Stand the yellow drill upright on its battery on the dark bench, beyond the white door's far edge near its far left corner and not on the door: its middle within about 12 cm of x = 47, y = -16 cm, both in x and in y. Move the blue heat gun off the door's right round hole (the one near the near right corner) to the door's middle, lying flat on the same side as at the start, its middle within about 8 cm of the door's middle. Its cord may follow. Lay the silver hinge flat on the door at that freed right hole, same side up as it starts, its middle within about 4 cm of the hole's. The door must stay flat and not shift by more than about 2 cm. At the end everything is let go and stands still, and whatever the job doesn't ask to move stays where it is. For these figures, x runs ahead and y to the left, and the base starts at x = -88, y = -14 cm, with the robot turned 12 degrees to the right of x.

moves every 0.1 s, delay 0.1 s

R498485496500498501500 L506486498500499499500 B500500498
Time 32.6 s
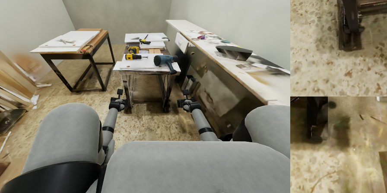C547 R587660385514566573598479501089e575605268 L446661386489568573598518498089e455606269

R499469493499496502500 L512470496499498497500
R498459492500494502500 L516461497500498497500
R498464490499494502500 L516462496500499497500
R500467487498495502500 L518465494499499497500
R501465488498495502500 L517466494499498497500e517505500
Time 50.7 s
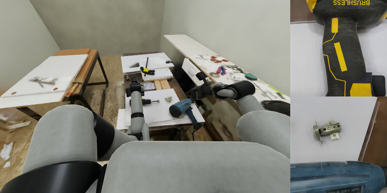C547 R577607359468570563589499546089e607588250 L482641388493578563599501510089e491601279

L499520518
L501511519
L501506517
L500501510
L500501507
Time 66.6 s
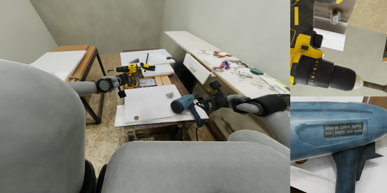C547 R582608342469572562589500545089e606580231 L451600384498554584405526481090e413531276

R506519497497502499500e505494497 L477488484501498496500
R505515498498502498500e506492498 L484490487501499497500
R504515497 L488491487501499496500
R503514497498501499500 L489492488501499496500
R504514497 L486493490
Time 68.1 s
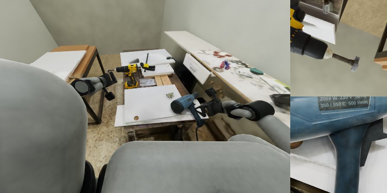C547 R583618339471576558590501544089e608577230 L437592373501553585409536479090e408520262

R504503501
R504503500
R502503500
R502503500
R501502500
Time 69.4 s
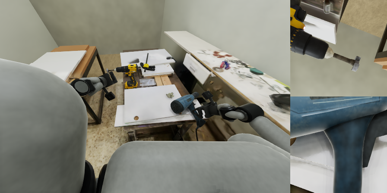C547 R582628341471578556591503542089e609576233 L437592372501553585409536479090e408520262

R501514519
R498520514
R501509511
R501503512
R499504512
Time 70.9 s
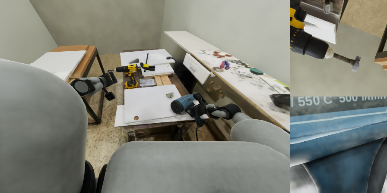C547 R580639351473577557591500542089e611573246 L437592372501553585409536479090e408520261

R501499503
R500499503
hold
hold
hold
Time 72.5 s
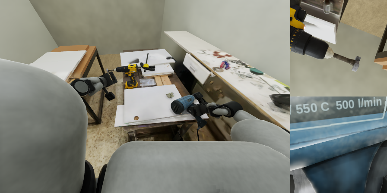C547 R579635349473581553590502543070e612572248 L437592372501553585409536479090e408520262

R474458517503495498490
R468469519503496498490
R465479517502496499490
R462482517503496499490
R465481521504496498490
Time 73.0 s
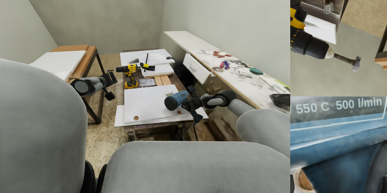C547 R564627352472583548587501549070e610572257 L437592372501553585409536479090e408520261

R464482522504497499490
R477485517503498500490
R476486517503498499490
R472488517502498498490
R461486518502497499490e473518526
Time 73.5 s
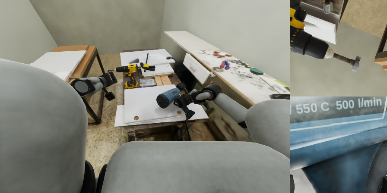C547 R552626358474585546585497552070e603577266 L438592373501553585409536479090e408520261

R470486514503497501490e480514516
R473485517504498501490
R470488516502497499490
R460488517501496500490
R470485513503497501490
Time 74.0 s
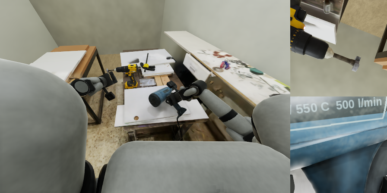C547 R536626361472586542582499558070e592582276 L438592373501553585409536479090e408520262

R474485515503498500490e477508516
R472487517503498498490e472508519
R457488516501497501490
R455491514502496502490
R464496514502497502490
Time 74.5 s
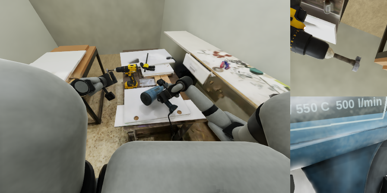C547 R521625365472588539579498561070e581585283 L437592372501553585409536479090e408520261

R475498515503499501490
R483494513504500501490
R483493511504499501490e485505505
R484495510504499501490e486505503
R485499506
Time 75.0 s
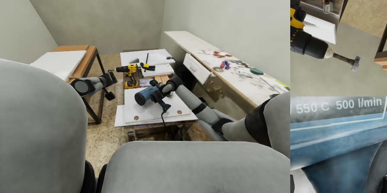C547 R514628369474587542579494561070e574586287 L437592372501553585409536479090e408520261

R488501504
R489498506502500503490
R489496507502500503490
R488496507503500502490
R487496507503499502490
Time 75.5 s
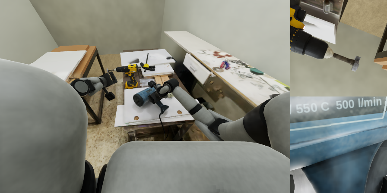C547 R512632369474588540579496561070e571587287 L437592372501553585409536479090e408520261

R489494506502499503490
R492492506502499502490e493504500
R493489506503500502490e494504500
R493488505503500503490
R493487505503500503490
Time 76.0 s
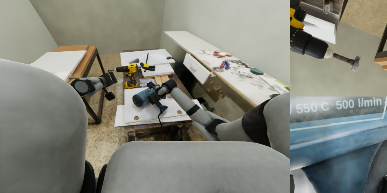C547 R511634369474588540579496561070e569588287 L437592372501553585409536479090e408520261

R494487506503500503490
R496490506503500502490
R497494505
R498496502
R498497501
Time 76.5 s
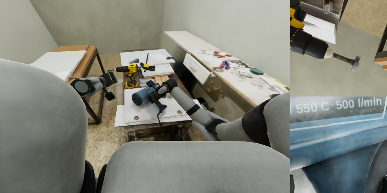C547 R510631370472587542579496561070e569588287 L437592372501553585409536479090e408520261

R499499501
hold
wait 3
R500507500
R500512500
R501517498
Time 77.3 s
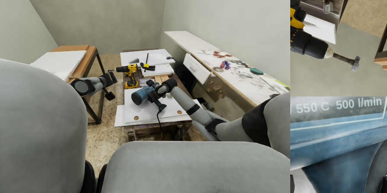C547 R509631371471585543579496561070e569588287 L437592372501553585409536479090e408520261

R502517496
R502516496
R502514496
R502514496
R501514496
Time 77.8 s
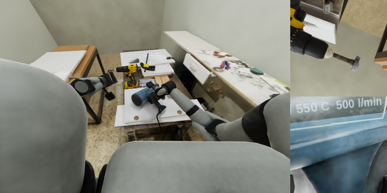C547 R509635371471585543579496561070e569588287 L437592372501553585409536479090e408520262

R501515496e496507495
R501515495
R499512494
R501510494
R501510495
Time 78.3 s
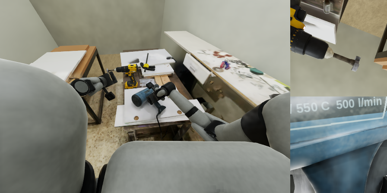C547 R509636372471585544579495561070e568589286 L437592372501553585409536479090e408520262

R502510495
R502510494
R502510494
R502509495
R502508496
R502507496
R502506497
R502505497
R502505498
R502504498
R502503499
R501503499
hold
R501502500
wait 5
R500501500499500500521
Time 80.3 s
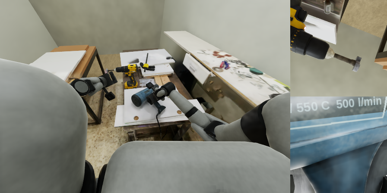C547 R508636372471585544579496561070e568590286 L438592372501553585409536479090e408520262

R500501500500500500521
R500500500500500500520
R498497501501500500505
R499497501
R499497501
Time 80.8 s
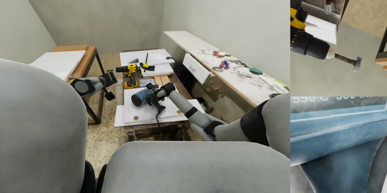C547 R509638371471586543579496561089e568590285 L437592372501553585409536479090e408520261

hold
R504484493
R509469486
R512462483
R517466484
R526472489498499500500
R534474498497498499500
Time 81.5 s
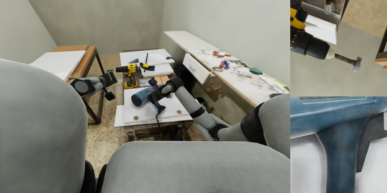C547 R514621363470586542578497562089e574589284 L437592372501553585409536478090e408520261

R541485509497498498500
R536488516499497498500
R533494517498497499500
R536497518497498498500
R536496518497498498500
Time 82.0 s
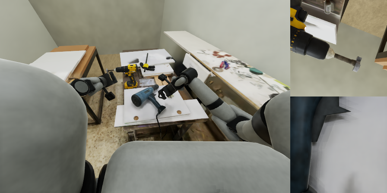C547 R532617369471589536575498566089e587576287 L437592372501553585409536479090e408520261

R534495517498498498500e523458508
R533496517498498499500e519458507
R534495517498498498500
R531493516499498498500
R522494512
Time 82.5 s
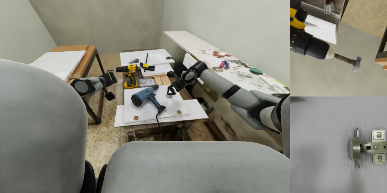C547 R546616376471591531573500569089e595561289 L437592372501553585409536479090e408520261

R516502509499499499500
R513508507
R510508506
R507505505500499500500
R506504505
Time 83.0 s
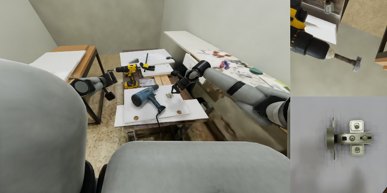C547 R553618379472592529572500570089e596556290 L437592372501553585409536479090e408520261

R506504505
R505503505
R505504504499499500500
R505504503
R503501503
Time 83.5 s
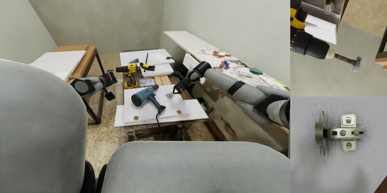C547 R557620380473592527572500570089e596555291 L437592372501553585409536479090e408520261

R498499502
R498499502
R499499502
R498499502
hold
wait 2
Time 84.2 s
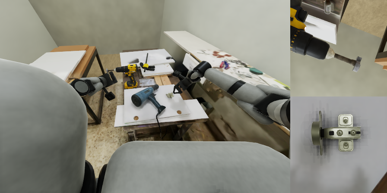C547 R557620381473592527571500570089e595555292 L437592372501553585409536479090e408520262

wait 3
R494514505500499500500
R488526511
R487523507
R486521505
R491523506500499501500
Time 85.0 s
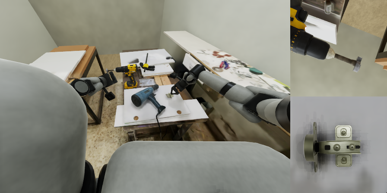C547 R553626386473592528570499571089e590558294 L437592372501553585409536479090e408520261

R492525504
R494517500
R494514500
R495513502
R496514501
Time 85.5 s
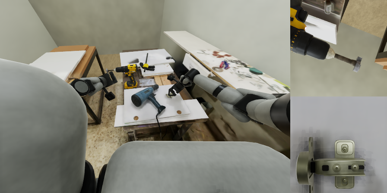C547 R551633388472592528570499572089e586561296 L437592372501553585409536479090e408520261

R496512500
R497511500
R497510500
R497511500
R497510501
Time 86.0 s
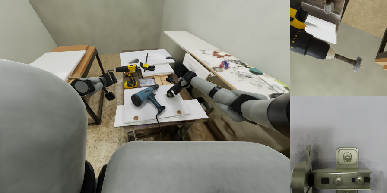C547 R550638389473592528570499572089e583563298 L437592372501553585409536479090e408520261

R498508500
R499505499
R500503498
R501503498
R501503498
R500503499
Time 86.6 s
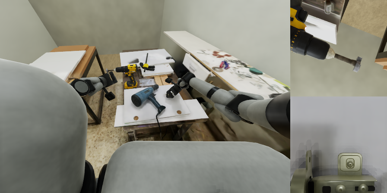C547 R549640388472592527569500572089e582563298 L437592372501553585409536479090e408520261

R500502499
hold
hold
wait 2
R500501500500500500460
R500501500500500500460
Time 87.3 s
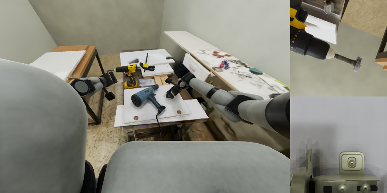C547 R549640388472592527570500572077e582564298 L437592372501553585409536479090e408520261

R501501500500500500460
R500500500500500500460
R500500500500500500460
R500501500500500500460
R501486498
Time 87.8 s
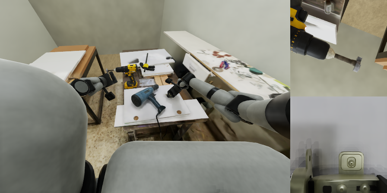C547 R549640388472592527570500572063e583563297 L437592372501553585409536479090e408520261

R501471496
R503467484
R508468476
R512484467
R514501462
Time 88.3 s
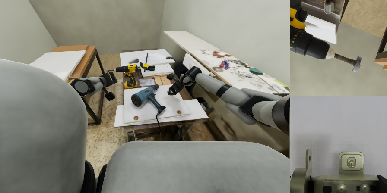C547 R548627382470591528569500573063e591560293 L437592372501553585409536479090e408520261

R513508463
R511505465
R510500465
R509500467
R510507468
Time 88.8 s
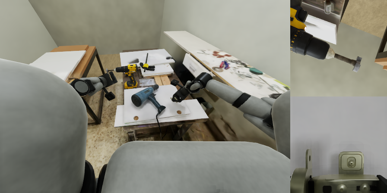C547 R552627364470591528569501572063e602560281 L437592372501553585409536479090e408520261

R509509471
R507508475
R504504483
R503505489
R501506492
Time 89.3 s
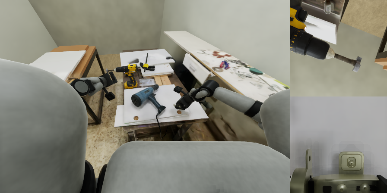C547 R556631352472592526570501572063e608559272 L437592372501553585409536479090e408520261

R501507493
R500506494
R500505495
R499505494
R499505494
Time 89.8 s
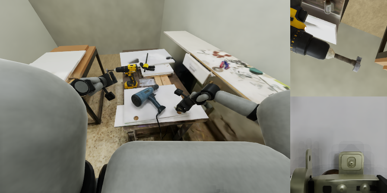C547 R557634350472592527570501572063e609560270 L437592372501553585409536479090e408520261

R499504494
R499502496
R498501498
R497500499
R497500499
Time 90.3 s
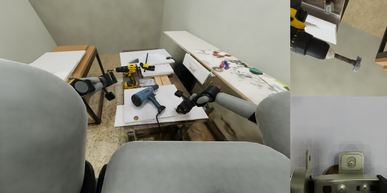C547 R557635348472592527570501572063e610560269 L437592372501553585409536479090e408520261

R497500499
R497500499
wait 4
R500505501
R499509501
R499511500
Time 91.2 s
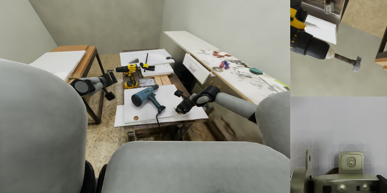C547 R556635348471592528570500572063e609560269 L437592372501553585409536479090e408520261

R501510499
R500509499
R501510501
R500512500
R500512499
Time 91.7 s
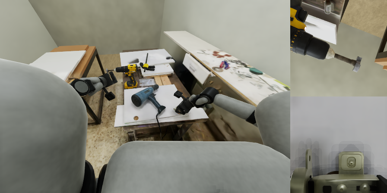C547 R557638349472592528570500572063e609561269 L437592372501553585409536479090e408520261

R499508499
R500505500
R500504500
R501504499
R501504499
R501504499
R500504499
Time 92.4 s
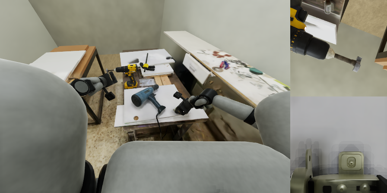C547 R556639349472592528570500572063e608562269 L437592372501553585409536479090e408520261

R500502499
hold
hold
hold
R500501500500500500526
R500501500500500500526
